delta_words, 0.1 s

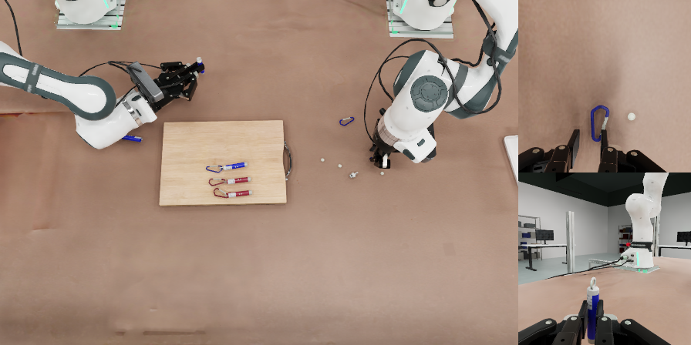R -161 943 619, 78 0 63, 63 0 -78, 13. L 318 1008 388, 1 100 2, -6 2 -100, 27. Camera 1030, 0 95 32, 100 0 0

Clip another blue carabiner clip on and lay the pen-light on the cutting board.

R right 0 close 13 L left 2 down 12 near 8 tipnear 1 close 1
